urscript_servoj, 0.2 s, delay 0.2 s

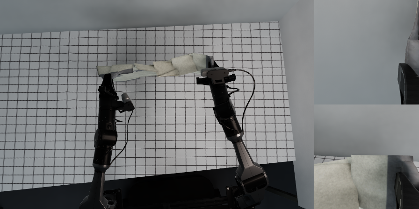R joints 20 107 -108 -22 35 28, 545 -155 339, 88 6 -47, 6 -100 -1, 12. L joints -15 89 -88 29 19 52, 491 231 417, 98 -3 -22, -22 -10 -97, 12. Camera 240 65 1461, 14 0 -99, -4 -100 0
servoj([0.3474, 1.8617, -1.8875, -0.3926, 0.6196, 0.4962]) # right
rq_move(225) # right
servoj([-0.2573, 1.5603, -1.5340, 0.5142, 0.3236, 0.9023]) # left
rq_move(226) # left

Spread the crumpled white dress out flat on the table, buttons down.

servoj([0.3267, 1.9348, -1.9822, -0.4222, 0.5599, 0.5059]) # right
rq_move(255) # right
servoj([-0.2374, 1.6416, -1.6072, 0.5771, 0.2440, 0.8435]) # left
rq_move(255) # left
